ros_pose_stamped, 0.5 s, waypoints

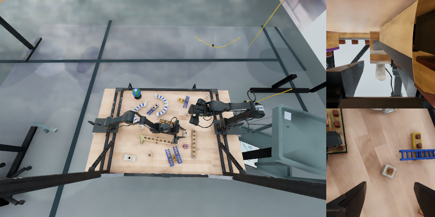R 71 -195 189, 36 28 -89, 89 -38 25, 54. L -59 -144 52, -10 -97 -23, 99 -11 0, 54. Camera -290 22 1046, 41 1 -91, 2 -100 0
right_pose: {position: {x: 0.0713, y: -0.1952, z: 0.1890}, orientation: {x: -0.795, y: -0.558, z: -0.236, w: 0.011}}
right_gripper: {position: 0.0544}
left_pose: {position: {x: -0.0594, y: -0.1438, z: 0.0522}, orientation: {x: 0.581, y: 0.525, z: -0.464, w: 0.415}}
left_gripper: {position: 0.0543}

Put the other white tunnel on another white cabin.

right_pose: {position: {x: 0.1553, y: -0.2166, z: 0.1898}, orientation: {x: -0.832, y: -0.530, z: -0.142, w: -0.083}}
right_gripper: {position: 0.0553}
left_pose: {position: {x: -0.0569, y: -0.1259, z: 0.0776}, orientation: {x: 0.580, y: 0.524, z: -0.465, w: 0.416}}
left_gripper: {position: 0.0544}
